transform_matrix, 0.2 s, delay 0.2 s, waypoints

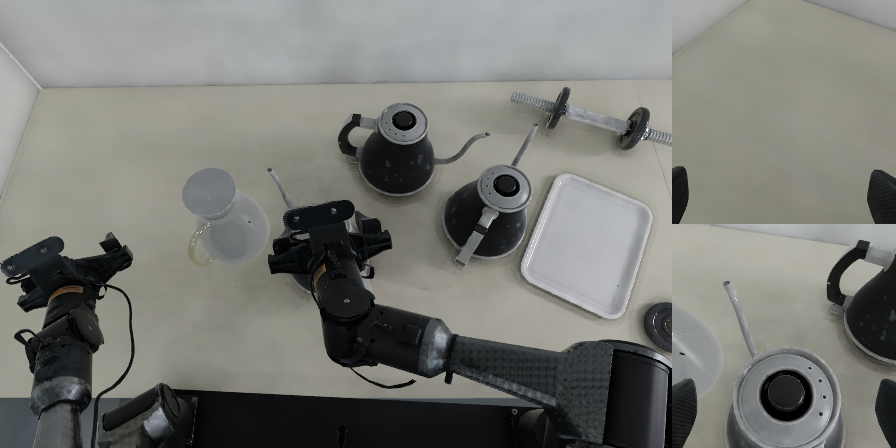R 267 45 246, 76 19 -63, 24 -97 0, 98. L 238 441 180, 71 42 -57, 51 -86 0, 98. Camera 4 -2 869, 40 4 -92, 3 -100 -3
right matrix: 0.608 0.241 0.756 0.267 0.152 -0.971 0.187 0.045 0.779 0.001 -0.627 0.246; gripper: 0.098
left matrix: 0.493 0.509 0.705 0.238 0.295 -0.861 0.415 0.441 0.819 0.003 -0.574 0.180; gripper: 0.098

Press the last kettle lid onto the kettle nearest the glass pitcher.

right matrix: 0.599 0.242 0.763 0.267 0.134 -0.970 0.202 0.044 0.789 -0.018 -0.614 0.260; gripper: 0.100
left matrix: 0.493 0.510 0.705 0.238 0.295 -0.860 0.415 0.441 0.819 0.003 -0.574 0.180; gripper: 0.099
